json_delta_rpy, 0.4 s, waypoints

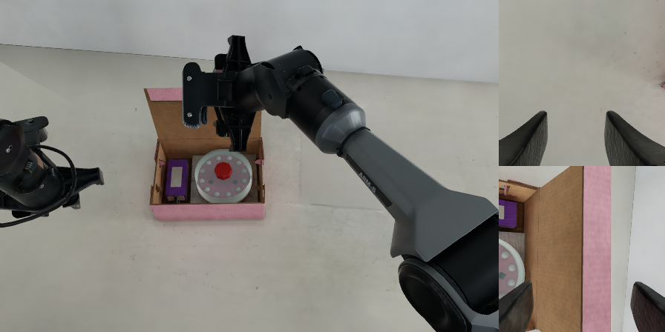R 440 65 208, 47 44 -76, 83 8 56, 69. L 264 295 144, 14 7 -99, 36 -93 -1, 39. Camera 21 -21 713, 51 5 -86, 9 -100 0

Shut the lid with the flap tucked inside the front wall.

{"right": {"position": {"x": 4.3, "y": -3.9, "z": 1.2}, "rotation": {"roll": -0.6, "pitch": -0.1, "yaw": -0.4}, "grip": 0.71}, "left": {"position": {"x": -0.1, "y": 0.0, "z": 0.0}}}
